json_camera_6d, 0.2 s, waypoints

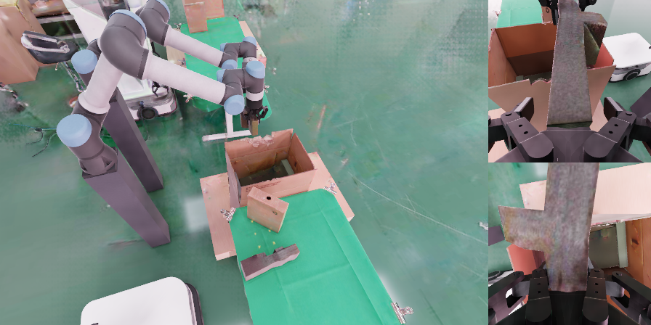R 46 -202 1184, 0 60 80, 99 -10 7, 35. L 36 -359 1306, 3 100 7, -100 3 -2, 85. Camera 1187, 0 -59 -80
{"right": {"position": [0.046, -0.202, 1.184], "rotation": [-0.122, -0.797, 0.591, 0.992, -0.098, 0.073], "gripper": 0.035}, "left": {"position": [0.036, -0.359, 1.306], "rotation": [0.025, 0.068, -0.997, -0.999, 0.027, -0.023], "gripper": 0.085}}

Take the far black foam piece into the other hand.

{"right": {"position": [0.046, -0.202, 1.184], "rotation": [-0.124, -0.797, 0.591, 0.992, -0.099, 0.074], "gripper": 0.000}, "left": {"position": [0.036, -0.358, 1.306], "rotation": [0.024, 0.069, -0.997, -0.999, 0.025, -0.023], "gripper": 0.045}}
